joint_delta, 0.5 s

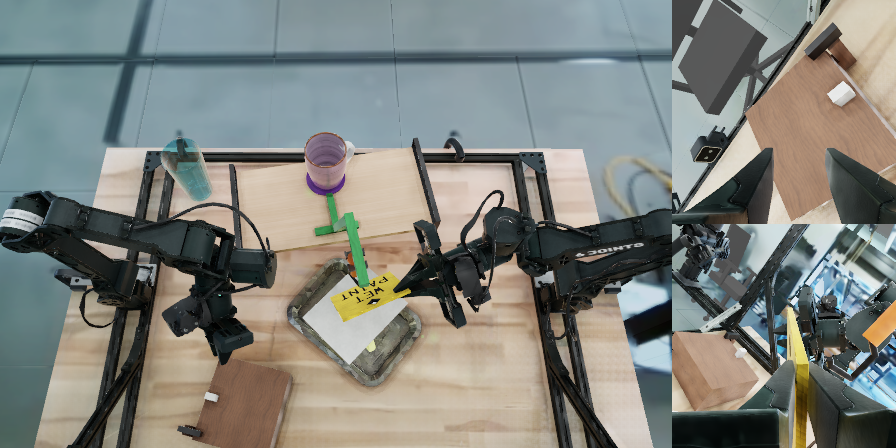R joints -1 66 30 32 -27 -38, -62 -93 282, -41 91 -3, 71 35 61, 5. L joints -7 83 62 -62 47 133, -150 218 190, -73 -1 -69, 55 60 -59, 27. Camera -312 4 1072, 43 1 -91, 1 -100 -1

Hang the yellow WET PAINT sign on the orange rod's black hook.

R456540528515403614495 L586508495490581486501
